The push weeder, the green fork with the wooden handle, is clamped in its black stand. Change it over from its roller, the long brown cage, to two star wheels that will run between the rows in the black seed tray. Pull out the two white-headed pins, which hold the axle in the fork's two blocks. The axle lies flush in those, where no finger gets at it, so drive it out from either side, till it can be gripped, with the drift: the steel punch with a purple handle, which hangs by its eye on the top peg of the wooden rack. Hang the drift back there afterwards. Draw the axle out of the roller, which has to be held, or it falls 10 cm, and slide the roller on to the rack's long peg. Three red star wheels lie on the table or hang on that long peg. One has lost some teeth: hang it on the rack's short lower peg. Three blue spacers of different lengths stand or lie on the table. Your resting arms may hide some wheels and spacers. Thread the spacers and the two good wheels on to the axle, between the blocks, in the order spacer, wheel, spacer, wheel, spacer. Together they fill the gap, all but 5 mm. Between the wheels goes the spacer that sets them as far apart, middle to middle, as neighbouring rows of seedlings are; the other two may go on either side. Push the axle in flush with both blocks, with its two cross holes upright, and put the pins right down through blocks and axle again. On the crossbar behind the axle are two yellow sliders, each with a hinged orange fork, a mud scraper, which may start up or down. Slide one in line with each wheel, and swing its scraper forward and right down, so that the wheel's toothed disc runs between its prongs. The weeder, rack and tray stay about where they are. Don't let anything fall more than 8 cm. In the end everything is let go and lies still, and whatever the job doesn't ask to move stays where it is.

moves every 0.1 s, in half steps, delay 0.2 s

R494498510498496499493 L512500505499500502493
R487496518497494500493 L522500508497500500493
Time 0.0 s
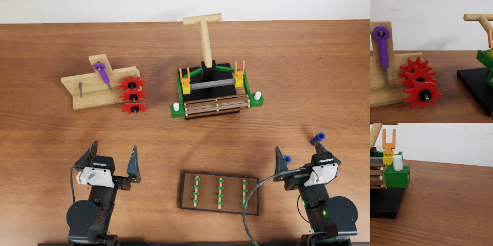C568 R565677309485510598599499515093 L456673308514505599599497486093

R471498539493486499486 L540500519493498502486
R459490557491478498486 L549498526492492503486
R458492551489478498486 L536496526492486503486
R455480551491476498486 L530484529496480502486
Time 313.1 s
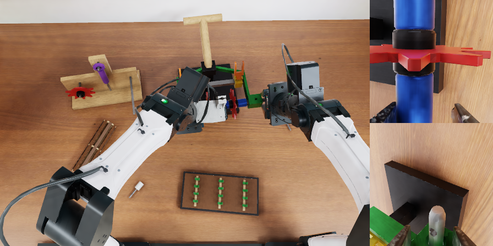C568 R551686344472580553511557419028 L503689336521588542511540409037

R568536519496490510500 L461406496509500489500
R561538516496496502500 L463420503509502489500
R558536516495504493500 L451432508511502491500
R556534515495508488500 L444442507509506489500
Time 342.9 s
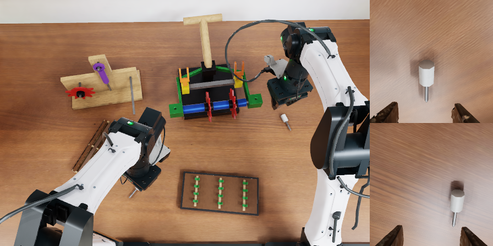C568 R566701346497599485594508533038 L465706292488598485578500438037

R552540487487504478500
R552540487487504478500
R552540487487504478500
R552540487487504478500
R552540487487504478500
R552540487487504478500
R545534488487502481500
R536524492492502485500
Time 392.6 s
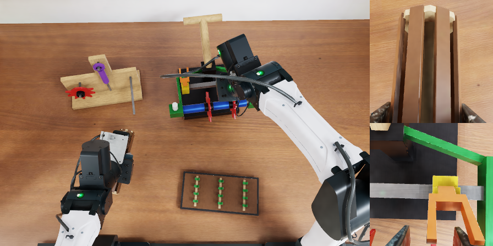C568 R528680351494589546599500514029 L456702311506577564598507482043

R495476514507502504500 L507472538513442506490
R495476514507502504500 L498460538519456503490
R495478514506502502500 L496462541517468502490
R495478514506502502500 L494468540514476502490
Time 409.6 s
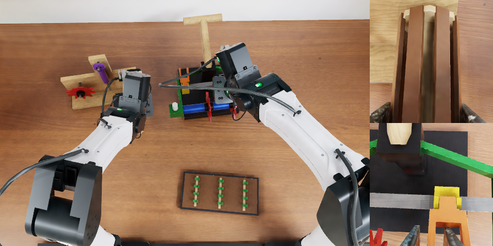C568 R525680352489583555599503515015 L458702353481575563598512515043

R517510499497504495500
R517510499497504495500
R517510499497504495500
R516510500498504496500
R514510499
R511510499
R511510499
R510510498
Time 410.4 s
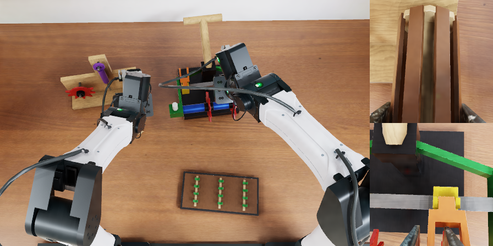C568 R526680352490583555599502514015 L458702353481575563598512515043

R510510498
R506496500 L500500500499500502527
R500482500 L500500500499500502527
R500470503 L500500500499500502517
R496462507 L500504497
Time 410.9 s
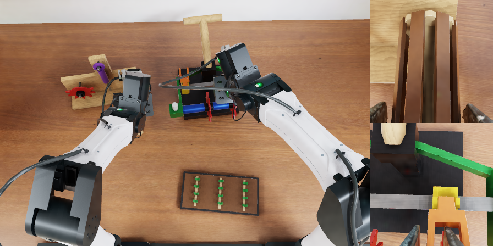C568 R526680352491583555599501514015 L458702353481575563598512515060

R496456517 L502502491
R493448526508500507500 L503498487
R493442539513500509500 L507482474
R493438542516498512500 L509464463
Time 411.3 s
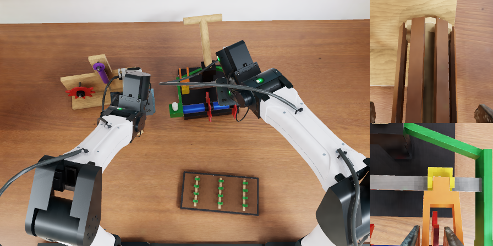C568 R529680349496587548599497513015 L458701353481575563598512515069

R493446542515498510500 L514436451
R490454539513496509500 L515416447508498499500
R484456537513494509500 L507434458508496499500
R481460534513494509500 L495442454506494500500
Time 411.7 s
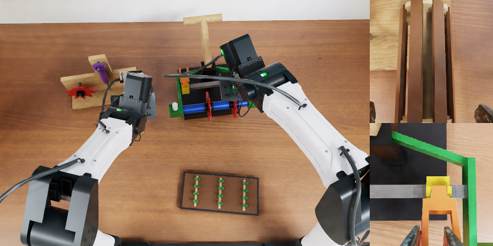C568 R531678351497587549599498511015 L460697348482577561598513512069

R480462533512494511500 L489448445502494501500
R480462533514494512500 L489444445504494501500
R479462530514494512500 L488444453507494501500
R478462528514494512500 L484458457504494501500
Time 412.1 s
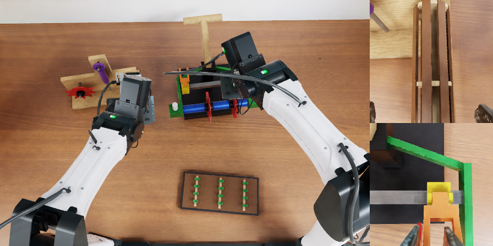C568 R532679352497587549599497511015 L460688341483577561598513512069

R476462527514494512500 L483466461503494503500
R476464527514494512500 L484470467503494503500
R476464527514494512500 L484474473503494503500
R476466527514494512500 L484478476504494501500
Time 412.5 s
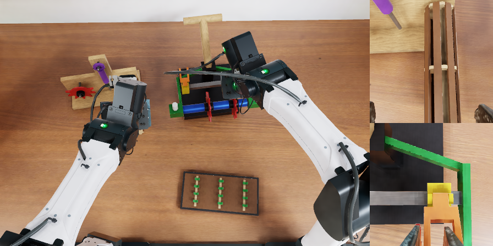C568 R532679352497587549599497511015 L459681335483576562598512512069

R475468526512494511500 L484480478504494501500
R476468524512494511500 L484480478
R476470524512494511500 L483484477
R476470524512494511500 L483484477
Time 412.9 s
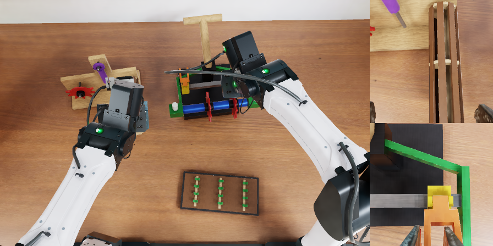C568 R532678353497587549599497510015 L458678333483576563598512512069

R476470524512494511500 L485486481
R476470522512494511500 L486490485
R476470522512494511500 L486494488
R477474514509494508500 L488496489
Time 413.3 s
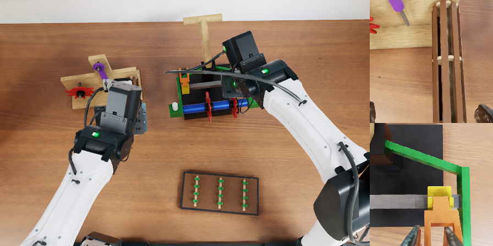C568 R532678354497587550599498510015 L457676331483576563598512512069

R478474513508494509500 L488496489
R478474513508492509500 L488496489
R477474514509492508500 L488496489
R477474514508494509500 L488496489
R478474513508494509500 L489496491
R478476513508494509500 L491500492
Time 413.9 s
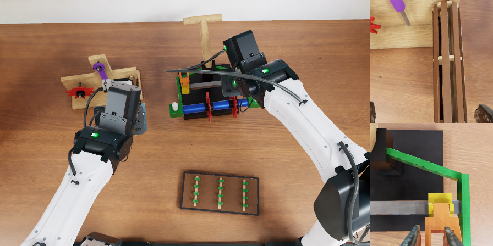C568 R532678354496586551599498511015 L457676331483576563598512513069

R478476513506494508500 L492504493
R478476513506494508500 L494506495
R478474513508494509500 L494506495
R478474513508494509500 L494506495
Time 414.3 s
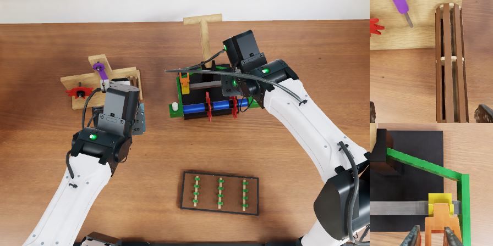C568 R532678354496586551599498511015 L456675330482575564598512514069

R478474513508494509500 L494506495
R478474513508494509500 L494506495
R478474513508494509500 L497506495
R478476510506494508500 L497506495
R479478506505494507500 L498508496
R483484504503496505500 L498508496
R485488502503496505500 L498508496
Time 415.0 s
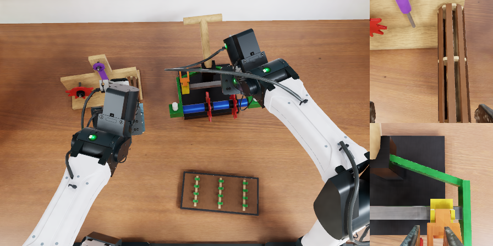C568 R531677356495585552599499511015 L456675330481575564598513514069

R485488502503496505500 L498508496
R486488501502496504500 L498508496
R486488501 L498508496
R486488501 L498508496
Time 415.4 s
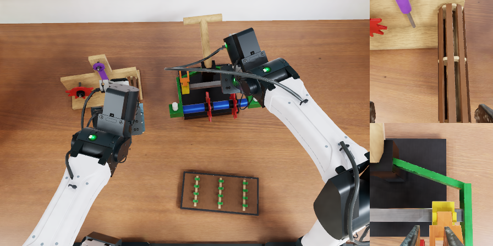C568 R531676356494585553599500511015 L456675330481575564598513514069

R487490499 L500508497
R489494498 L500506497
R487494497
R489494498
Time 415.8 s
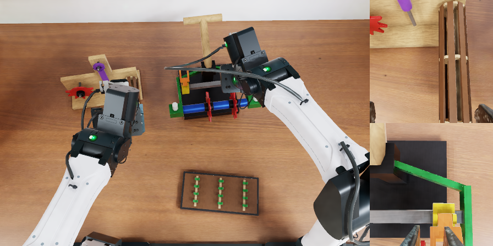C568 R531676356494584553599500511015 L456675330481575563598513515069

R489494498
R489494498
R489494498
R489494498
R489494498
R489494498
R490496499
R494498498
R494500498
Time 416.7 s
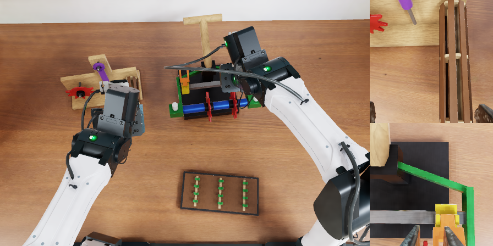C568 R530675356493584554599501512015 L456676330481575563598513515069

R494500498
R494500498
R494500498
R495500496500498500540
R495500496500498500540
R497500497500500500534
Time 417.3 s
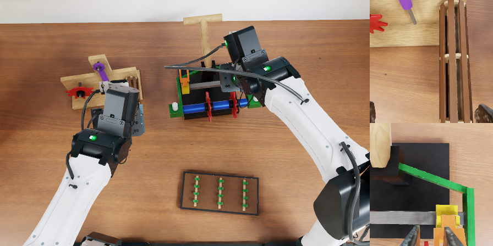C568 R530675357493584554599501512036 L456676330481575563598513515069

R497500497500500500516
R497502497500500500508
R500504497
R498514496
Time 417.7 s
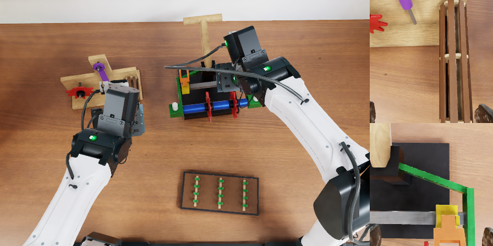C568 R530675357493584554599501512070 L456676330481575563598513515069

R498522493
R499532489
R503538484
R502530486
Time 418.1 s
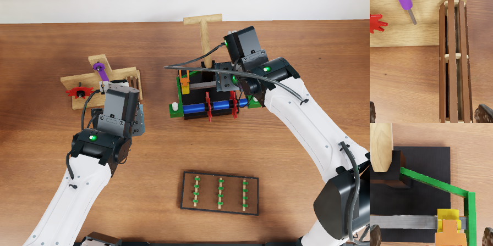C568 R530676357492583555599501512070 L456676330481575563598513515069

R501522487
R499520486
R496516486499500502493
R495510488499500502493
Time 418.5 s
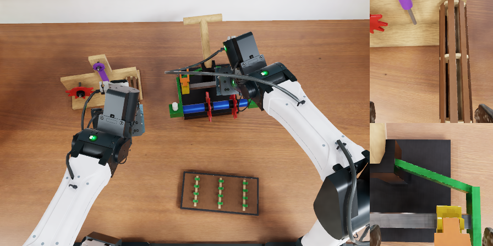C568 R530679357492584554599501512070 L456676330481575563598513515069

R492506488500500500486
R488506487500500500486
R486506488500500500486
R485506487499500502486
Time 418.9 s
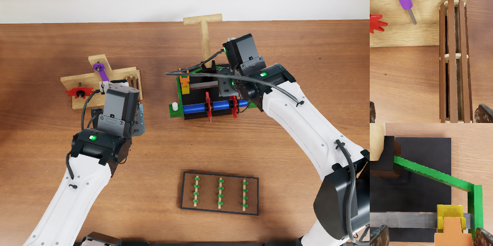C568 R530680356493584554599501512055 L456676330481575563598513515069

R482506487499500502486
R482506487499498502486
R482506487499498502490
R482506487497498503495
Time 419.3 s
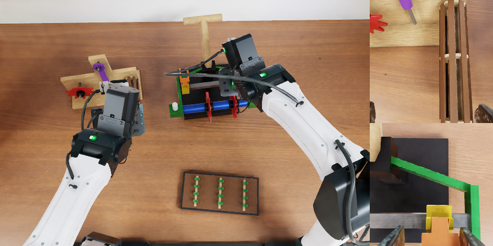C568 R530680357494584554599499512034 L456676330481575563598513515069

R482506487
R482506487
R482506487
R482506487
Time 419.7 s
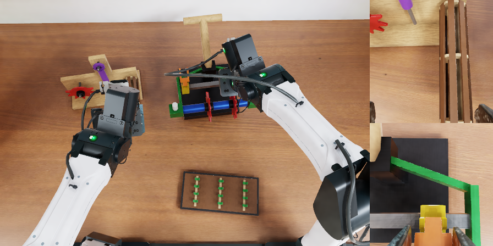C568 R530680357494584555599499512027 L456676330481575563598513515069

R484506488
R489506491
R495506493
R498506493
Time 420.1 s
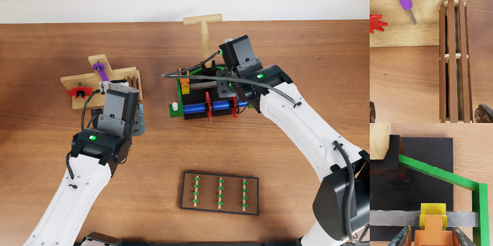C568 R528680356493584554599500512027 L456676330481575563598513515069

R498506493
R498506493
R498506493
R498506493
R498504496
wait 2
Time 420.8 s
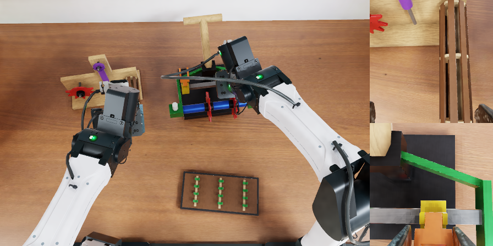C568 R528681355493584554599500512027 L456676330481575563598513515069

hold
R500500497500500500524
R500500497500500500524
R507496501501502498512
R516490506
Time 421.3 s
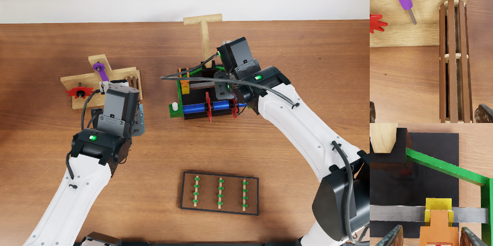C568 R526681354491584553599502514044 L456676330481575563598513515069

R522480508503506497500
R525468508504506495500
R522456511505506497500
R520440517511506499500
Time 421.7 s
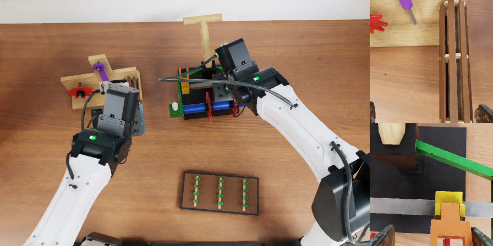C568 R526682353491586551599502515050 L456676330481575563598513515069

R517440520513506501493
R517448517511506499493
R517452514511506499486
R515456516513506501486
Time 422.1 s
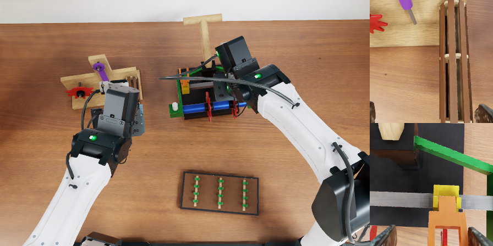C568 R526680352491587549599501515046 L456676330481575563598513515069

R515458516513504501486
R514462515513504501486
R514460515513504501486
R515460513513504501488
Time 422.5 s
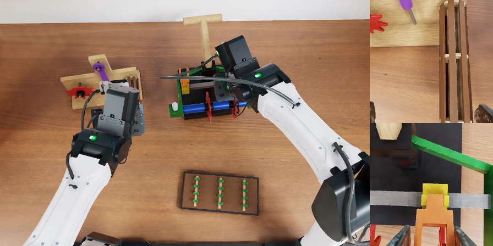C568 R527680352492587549599501514025 L456676330481575563598513515069

R515462513513504501493
R515462513513504501493
R515462513513504501493
R515462513513504501490
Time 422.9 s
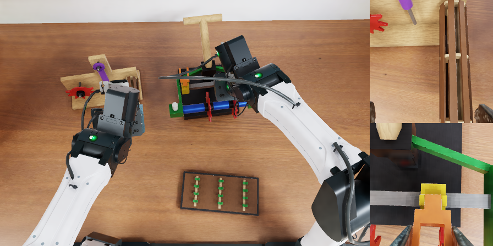C568 R527680352492587549599501514025 L456676330481575563598513515069

R515462513513504501490
R514462512511504502490
R509464511510502501490
R508464509510502501490
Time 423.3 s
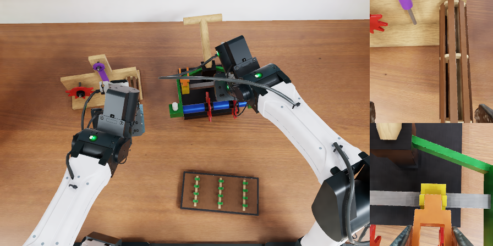C568 R527680352492587549599501514025 L456676330481575563598513515069

R506462511510502501490
R508464509510502501490
R506464511510502501490
R506464511510502501490
R506464511510502501490
R506462511510502501490
R508464509510502501490
R506464511510502501490
R509470508507502501490
R510476506503502500490
R512482505500502500490
R512482505
R513486506
R516490506
R519492506
R522492506
R522492506
R519492506
R517492504
R517494504
R517492504
R517492504
R517494504
R517492504
R517494504
R517494504
R517494504
R517492504
R517494504
R514494505
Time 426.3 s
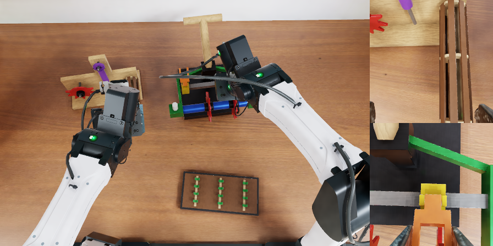C568 R528680352492587549599501514025 L456676330481575563598513515069

R513494503
R513494503
R512494505
R512494505
R512494505
R512494505
R512494505
R510494504
R507494504
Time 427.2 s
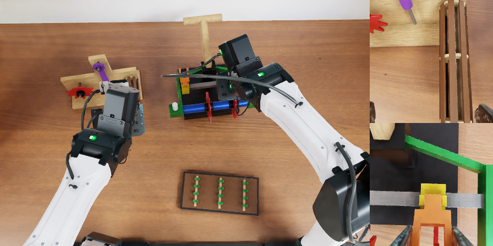C568 R528680352492587548599501514025 L456676330481575563598513515069

R503494503
R503494503
R503494503
R503494503
R503494503
R503494503
R503494503
R503494503
R503494503
R503494503
R498500499511500502490
R494506498521500503490
R494510495534500503490
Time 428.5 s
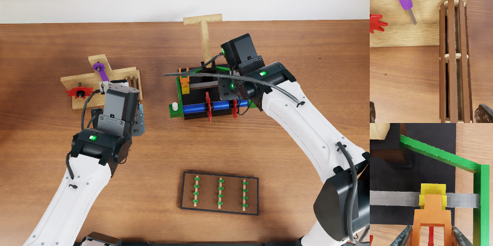C568 R529680352492587549599501514025 L456676330481575563598513515069

R491512495541498504490
R488514495543498506490
R488514495541498504490
R487514497540498503490
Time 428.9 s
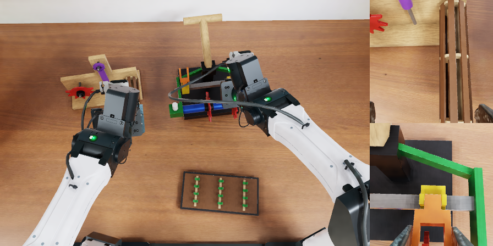C568 R530681352490574566599501514025 L456676330481575563598513515069

R487514497539498504490
R486512498531498504490
R486512498526498501490
R486510498513498501490
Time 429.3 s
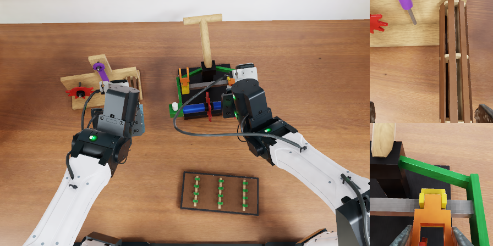C568 R531683352488555583599501514025 L456676330481575563598513515069

R486510498505498497490
R484510500
R484510500
R484510500
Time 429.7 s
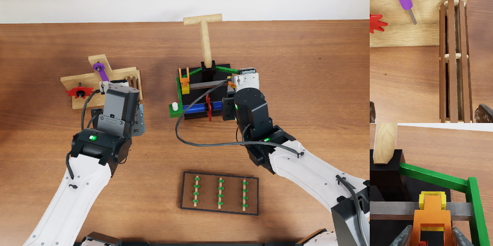C568 R531683352487548587599503513025 L456676330481575563598513515069

R484510500
R484510500
R489510501
R489510501
R490510499
R489508501
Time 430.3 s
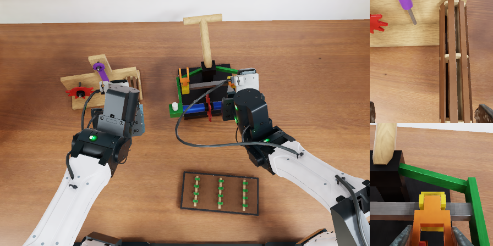C568 R531683352488547587599502513025 L456676330481575563598513515069

R489510501
R489510501
R490508502
R490510499
R489510501
R492510501
R489506501501498498490
R487502499504500501490
R487504499
R487504499
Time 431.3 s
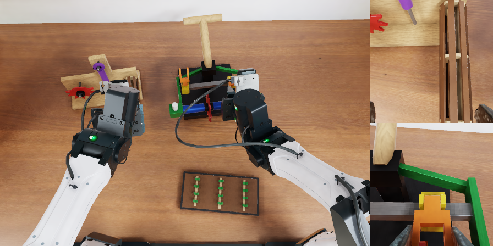C568 R531683352488546588599502512025 L456676330481575563598513515069

R487504499
R487504499
R487504499
R489504501
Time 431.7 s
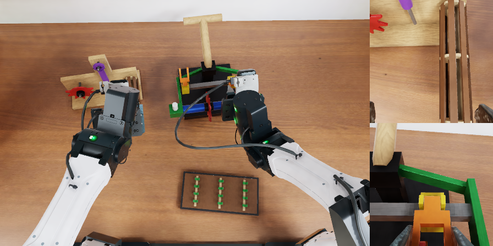C568 R531683352488545588599501512025 L456676330481575563598513515069

R492504501
R492504501
R494504500
R494504500
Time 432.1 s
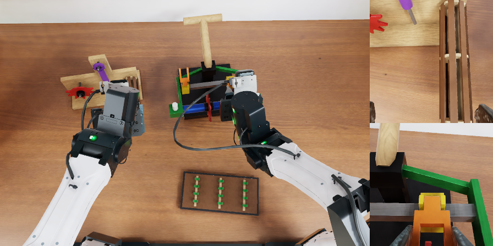C568 R530683352489545589599501512025 L456676330481575563598513515069

R494504500
R494504500
R494504500
R494504500
R494504500
R494502500
R494502500
R496502502
R496502502
R496502502499498502522 L500500500500500500493
R496502502499498502522 L500500500500500500493
R498512499494498500515 L500500500500500500486
R506532490488500495500 L500500500500500500488
R506532490488500495500 L500500500500500500494
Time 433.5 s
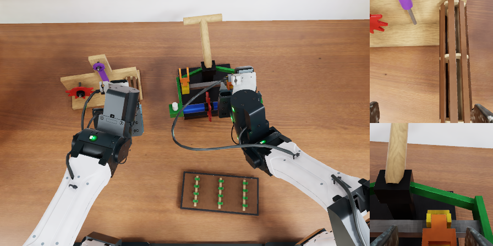C568 R528679353487540591599503512046 L456676330481575563598513515057

R506532490488500495500
R509532492488500495500
R511532491488500495500
R511526491487500491500 L507496504500502497500
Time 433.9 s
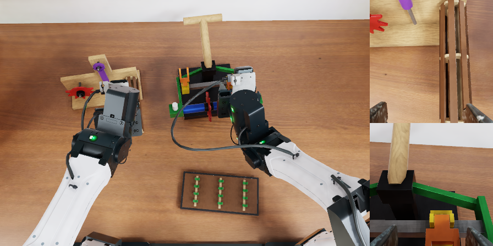C568 R528679353487540591599504513046 L456676330481575563598513515052

R512522489485500490500 L515492507500502494500
R516498488482500490500 L538482520499502492500
R517476486481502491500 L559472533499502489500
R517452486484502494500 L578464547501502487500
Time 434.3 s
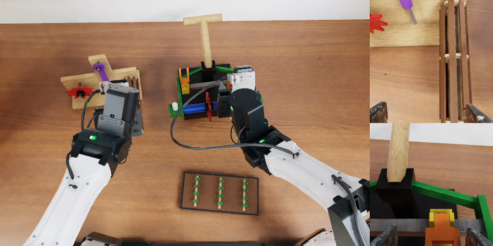C568 R528679353488543589599503512046 L456676330481576562598513515052

R516444488486502498500 L581464550501500487500
R517458486486500498500 L573468547501498487500
R519470482483500498500 L571472546496498489500
R520478477481498497500 L573474547495498490500
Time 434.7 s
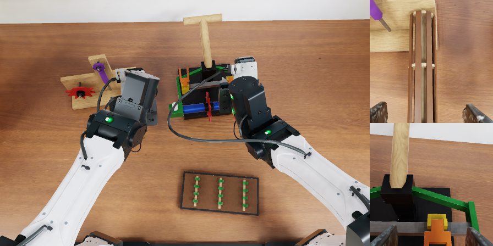C568 R528670352489549586599501512046 L467672335486578561599508512052

R518476476480498499500 L582474552494498489500
R516486482484498500500 L561482540498498490500
R534486476484500500500 L561486543494498489500
R551490465481500497500 L567488545485498487500
